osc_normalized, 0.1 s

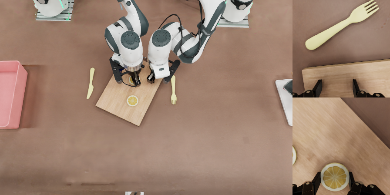R 439 -31 32, -1 0 -100, -94 -33 1, 57. L 418 77 23, 0 0 -100, 86 -51 0, 62. Camera 896 21 1057, -33 1 -94, -2 100 2

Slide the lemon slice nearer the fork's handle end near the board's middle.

[0.006, -0.004, -0.001, 0.000, 0.000, 0.000, 0.61, 0.000, 0.000, 0.000, 0.000, 0.000, 0.000, -0.41]
